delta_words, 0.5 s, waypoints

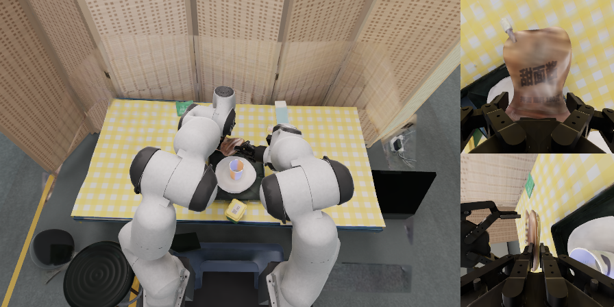R 67 1094 672, -78 44 45, 38 90 -21, 9. L -1 1087 712, 0 100 0, 50 0 86, 85. Camera 1255, 2 86 51, 100 -3 0

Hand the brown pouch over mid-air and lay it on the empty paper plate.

R right 42 down 1 near 8 tipleft 1 close 8 L left 1 up 50 tipaway 0
